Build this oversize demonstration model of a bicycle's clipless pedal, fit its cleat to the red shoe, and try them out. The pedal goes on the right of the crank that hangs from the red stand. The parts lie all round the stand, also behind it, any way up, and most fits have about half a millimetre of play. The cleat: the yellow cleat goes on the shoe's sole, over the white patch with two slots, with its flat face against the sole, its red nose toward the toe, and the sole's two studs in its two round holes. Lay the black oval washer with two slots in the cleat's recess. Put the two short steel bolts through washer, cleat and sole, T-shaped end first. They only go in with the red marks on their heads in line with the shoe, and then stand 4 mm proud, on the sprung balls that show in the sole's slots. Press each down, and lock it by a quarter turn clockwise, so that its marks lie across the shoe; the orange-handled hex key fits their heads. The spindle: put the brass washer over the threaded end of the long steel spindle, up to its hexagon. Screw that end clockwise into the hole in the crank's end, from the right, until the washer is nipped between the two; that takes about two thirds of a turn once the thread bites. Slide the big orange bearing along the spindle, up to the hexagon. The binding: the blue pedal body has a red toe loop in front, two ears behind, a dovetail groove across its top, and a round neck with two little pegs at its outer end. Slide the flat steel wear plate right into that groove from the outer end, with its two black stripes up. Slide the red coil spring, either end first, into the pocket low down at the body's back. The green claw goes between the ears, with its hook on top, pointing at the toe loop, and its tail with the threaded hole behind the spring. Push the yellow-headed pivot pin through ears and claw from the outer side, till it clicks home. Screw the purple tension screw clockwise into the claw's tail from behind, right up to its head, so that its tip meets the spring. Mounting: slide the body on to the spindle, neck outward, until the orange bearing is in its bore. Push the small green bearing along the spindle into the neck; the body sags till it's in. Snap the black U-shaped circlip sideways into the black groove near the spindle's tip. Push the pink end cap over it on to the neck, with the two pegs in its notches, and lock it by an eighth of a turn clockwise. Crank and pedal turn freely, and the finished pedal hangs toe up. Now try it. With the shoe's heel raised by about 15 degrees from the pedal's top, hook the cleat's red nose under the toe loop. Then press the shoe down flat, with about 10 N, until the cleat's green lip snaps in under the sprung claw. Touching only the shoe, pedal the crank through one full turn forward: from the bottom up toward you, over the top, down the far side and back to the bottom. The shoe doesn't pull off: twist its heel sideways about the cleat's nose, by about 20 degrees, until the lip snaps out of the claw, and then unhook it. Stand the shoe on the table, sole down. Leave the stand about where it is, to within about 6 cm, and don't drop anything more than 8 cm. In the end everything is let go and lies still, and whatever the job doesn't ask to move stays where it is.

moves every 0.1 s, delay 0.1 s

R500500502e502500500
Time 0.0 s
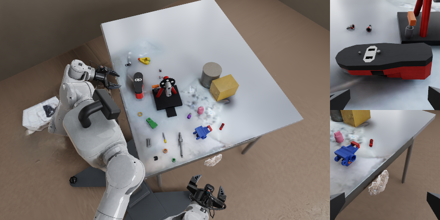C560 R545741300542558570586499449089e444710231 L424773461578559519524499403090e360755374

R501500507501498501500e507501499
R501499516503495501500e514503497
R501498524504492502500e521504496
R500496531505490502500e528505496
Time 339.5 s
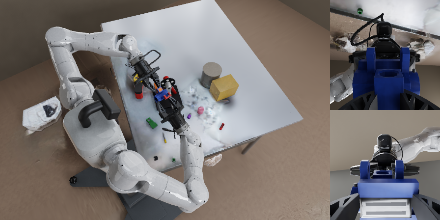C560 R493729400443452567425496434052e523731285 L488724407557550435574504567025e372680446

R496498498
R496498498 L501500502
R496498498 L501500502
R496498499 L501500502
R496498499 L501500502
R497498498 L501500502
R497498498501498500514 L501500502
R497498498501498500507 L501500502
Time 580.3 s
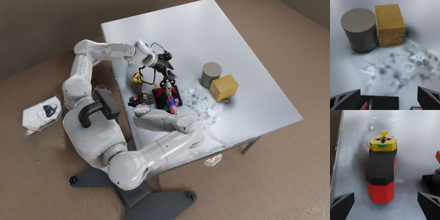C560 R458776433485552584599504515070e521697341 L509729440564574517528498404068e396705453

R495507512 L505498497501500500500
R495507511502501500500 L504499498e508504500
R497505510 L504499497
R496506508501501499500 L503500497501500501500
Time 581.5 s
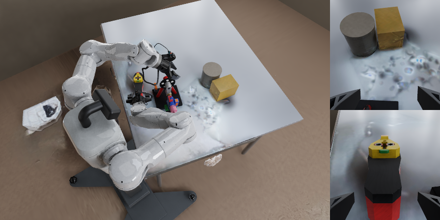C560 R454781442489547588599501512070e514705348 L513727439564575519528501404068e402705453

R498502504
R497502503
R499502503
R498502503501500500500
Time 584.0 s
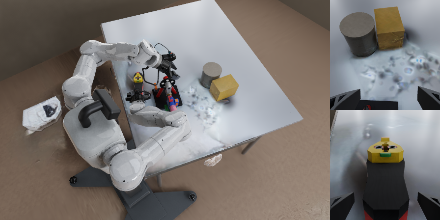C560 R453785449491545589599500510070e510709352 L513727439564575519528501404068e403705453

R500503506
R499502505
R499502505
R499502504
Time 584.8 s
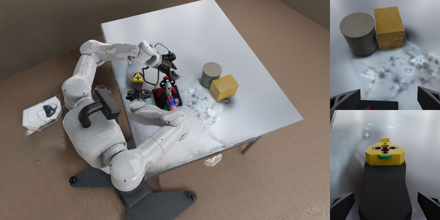C560 R453786453491544589599500510070e508711353 L513727439564575519528501404068e403705453

R499502503
R499502503
R499501503500501500500e499508498
R500501503e500508498
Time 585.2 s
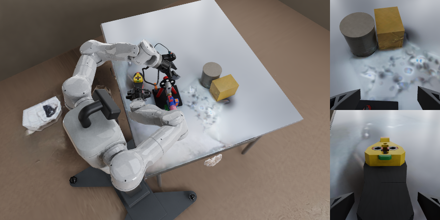C560 R452787454491545589599500510070e507712353 L513727439564575519528501404068e403705453

R501501503
R502501503
R500502502
R499502503
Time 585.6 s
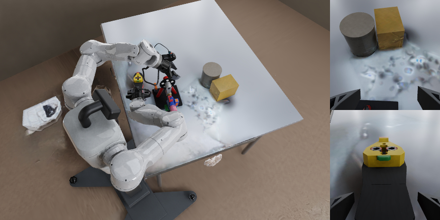C560 R452787455492545589600500509070e507714353 L513727439564575519528501404068e403705453

R500501503
hold
hold
R499500500500499500460
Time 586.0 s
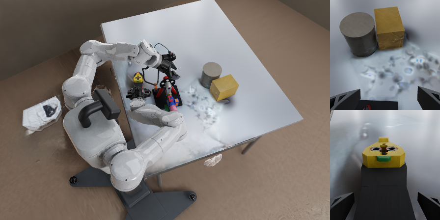C560 R452788456492545589600500509070e506714353 L513727439564575519528501404068e403705453

R499500500500499500460
R501500500500500499460
R501500500500500499460
R501500500500500500460
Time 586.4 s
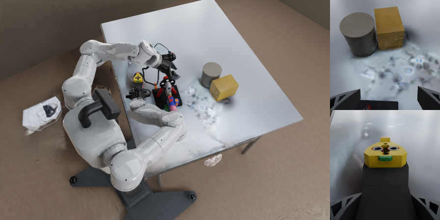C560 R452788456491545589600500510048e506714353 L513727439564575519528501404068e403705453

R501500500500500500460
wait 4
L496501504
L492502509499498499500
L492502510
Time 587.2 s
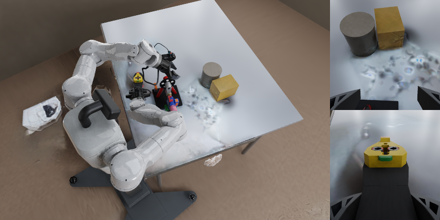C560 R452788456491545589600500510048e506714354 L512727440564575519529500404068e401705453

L492502510498498499500
L491502511498498499500
L489503513498497499500
L490503512498497499500
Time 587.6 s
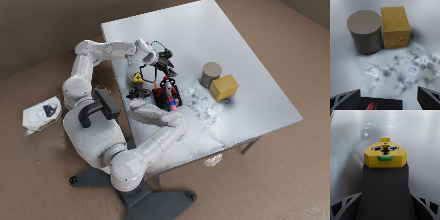C560 R452788456491545589600500510048e506714353 L509728444564574519532497405068e396706453

Re501506497 L490502512499497499500
Re502506497 L490502512498498499500
L492502509
L492503510499498499500
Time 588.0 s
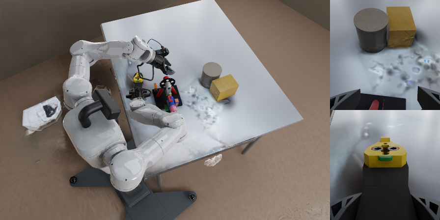C560 R452788456491545589599500510048e506715353 L506729448565573519535494406068e390705453

L491503510499497499500
L489503512499497499500
L490502512499498499500
L490502513499497499500
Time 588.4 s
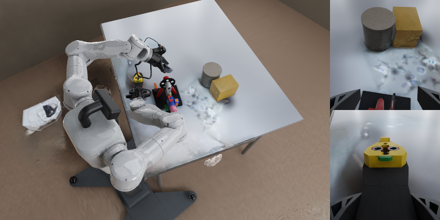C560 R452788456491545589600500510048e506716353 L502729452566573520537492408068e384705452

L490502512499497499500
L490503512499498499500
L492502509
R500499500 L492502510499498500500
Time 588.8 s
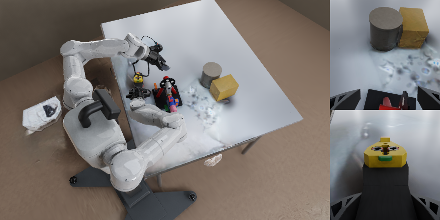C560 R452788456491545589600500510048e507716353 L499730457566572521540490409068e379703450

R500497500e502504497 L491502511499498499500
R500496500e502504497 L490502513499497499500
R499496500 L489503513499497499500
R499496500 L490503512
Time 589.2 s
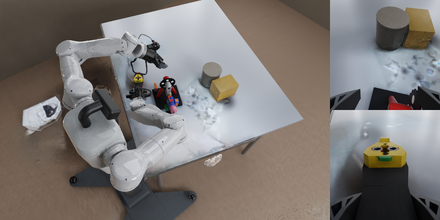C560 R452788456491545589600500510048e507716352 L496731461567571521542488410068e374702449

R499495501 L489503513500498500500
R500494501 L489503513499497499500
R500494501 L492502510
R501493501 L491502510
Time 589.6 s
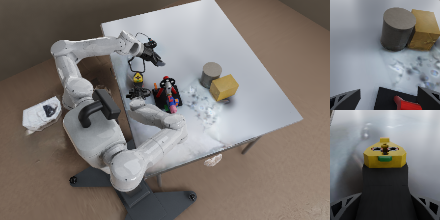C560 R452787455491545589600500510048e508716351 L492732465567570522544486412068e370700447

R503490500502500500490 L491502511500498500500
R504488500 L489502513
R503488500 L490503512500498499500
R503487500 L489503513
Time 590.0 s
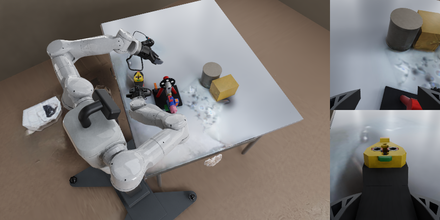C560 R453784455491544589600500510048e509715351 L489732469568570524546485412068e366698445

R503488500 L489505513500498500500
R503488500502500500490 L489504513
R502490500 L491503509500498500500
R504489500 L491503509
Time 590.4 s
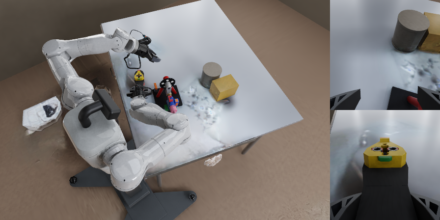C560 R455780454491544590600500510048e511712350 L485733474568569525548485413068e362695443

R506486499502500501490 L491504510
R508485499 L490504512500498500500
R507485498503499501490 L489504512
R507484498503499500490 L489504512
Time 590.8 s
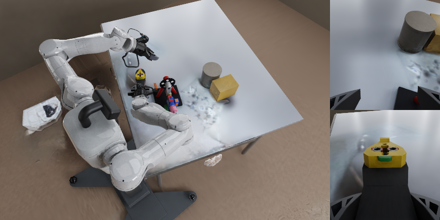C560 R457776453491542590600500510048e513710348 L482733478568568526549484414068e360694441

R507485498 L489503513500498500500
R506484499502500501490 L489504512
R505488499 L492503509
R505488499502499501490 L492503509501499500500
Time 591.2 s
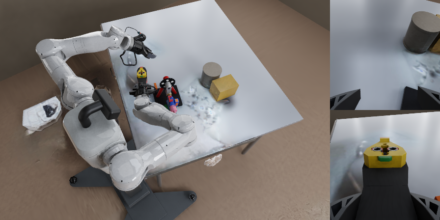C560 R460772452491540591600500510048e516707345 L479734482568568527550484415068e358692440

R506486498503499500490 L491503510
R508484498503500500490 L489504511500499500500
R507484498503500501490 L489504512500498500500
R507484498 L489504512
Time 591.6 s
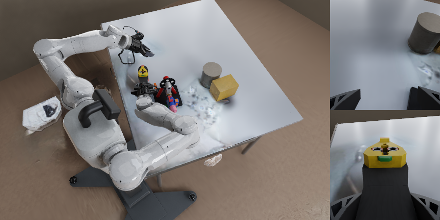C560 R463767451490538592599500510048e519705342 L475735486568567529551484416068e356690438

R507484498503499500490 L489504511
R507484498 L489503512501499501500
R506486499 L491503510
R506486499502500501490 L492503509
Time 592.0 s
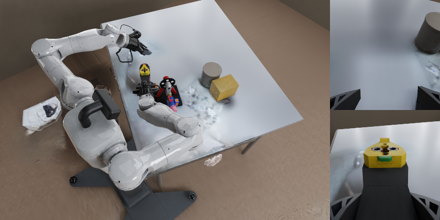C560 R466762450490536593599500511048e522702339 L471736491568567530552485416068e354689437

R506486498503500501490 L491503510501499500500
R507485498503500501490 L489503512
R507484498503499500490 L489504511
R508483498503499500490 L489504512501499501500
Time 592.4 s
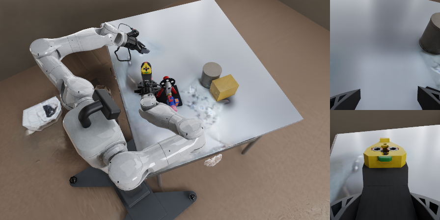C560 R469758449490533594599500511048e524700336 L468737495568567531553486416068e353688436

R508483498 L490503512
R507483498503500501490 L490503511
R505486498 L491503509
R505487498502499501490 L491504510501499501500
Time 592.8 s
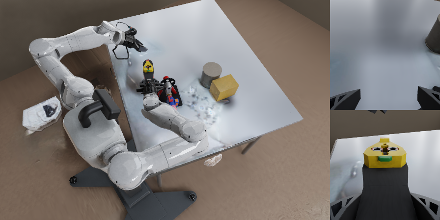C560 R472753447489531594599501511048e526697332 L464737499567567532553487416068e353687435

R506485498503499501490 L490503511
R509484498 L489504511500499502500
R507484498503500500490 L489503512
R507483498 L491503511501500501500
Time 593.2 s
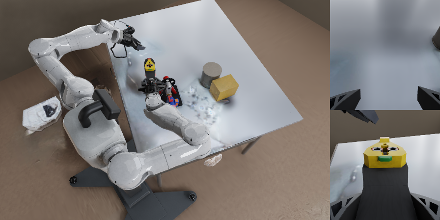C560 R475749446489529595599501511048e527695329 L461738504566567534554488417068e353687435

R507484498503499501490 L491503511
R508483498503499501490 L490504511501500502500
R506487498 L491503509
R503490499501500502490 L492503508e501495500
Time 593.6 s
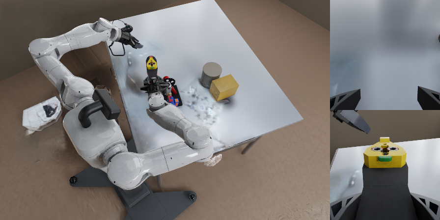C560 R478744445488526596599501512048e529694325 L457739508565567535554490417068e353687435

R501493500501500503490 L491503510e502495501
R502492500501501504490 L488504512501499502500
R501492500501501504490 L489504511501499503500
R501493499501500504490 L491502511
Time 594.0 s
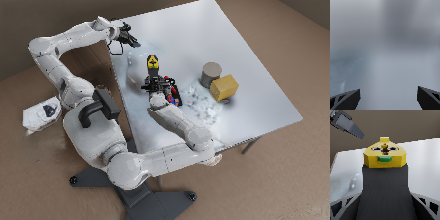C560 R480742445488526596599505511048e530693323 L453740512564568535555492417068e353686435

R501493499501500504490 L491502511
R501494500501501503490 L493502508
R502491500501501505490 L493502508501500502500
R504488498501501508490 L492503510
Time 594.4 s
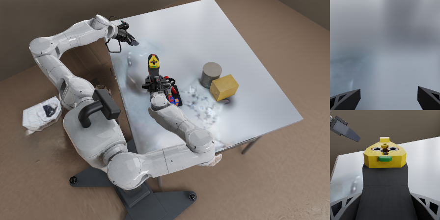C560 R480740444488525596599510510048e530694321 L450741516563569536555493417068e353686436

R505488499502501508490 L493502509
R502492500501502510490 L496501504
R500495500499503514490
R500495500499503515490
